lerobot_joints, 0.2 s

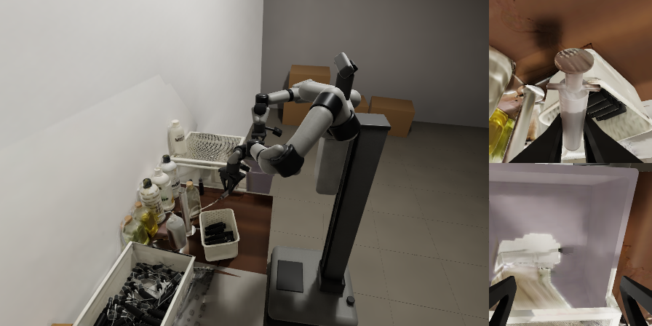R joints -3 73 -6 -142 -22 -50 -91, 303 -170 216, -2 6 -100, 2 100 6, 89. L joints -54 46 -80 -118 -46 43 -80, 401 134 173, 16 26 -95, -88 47 -2, 17. Camera 194 1086 982, 12 -82 -56, -99 -14 0
{"right_j1.pos": -2.8, "right_j2.pos": 72.7, "right_j3.pos": -5.7, "right_j4.pos": -141.8, "right_j5.pos": -22.2, "right_j6.pos": -49.9, "right_j7.pos": -90.6, "right_grip.pos": 99, "left_j1.pos": -54.2, "left_j2.pos": 45.8, "left_j3.pos": -79.8, "left_j4.pos": -118.3, "left_j5.pos": -46.1, "left_j6.pos": 43.4, "left_j7.pos": -80.4, "left_grip.pos": 19}

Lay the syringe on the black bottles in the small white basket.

{"right_j1.pos": -2.8, "right_j2.pos": 72.7, "right_j3.pos": -5.7, "right_j4.pos": -141.8, "right_j5.pos": -22.2, "right_j6.pos": -49.9, "right_j7.pos": -90.6, "right_grip.pos": 99, "left_j1.pos": -53.6, "left_j2.pos": 46.5, "left_j3.pos": -79.5, "left_j4.pos": -115.4, "left_j5.pos": -42.1, "left_j6.pos": 50.5, "left_j7.pos": -79.3, "left_grip.pos": 0}
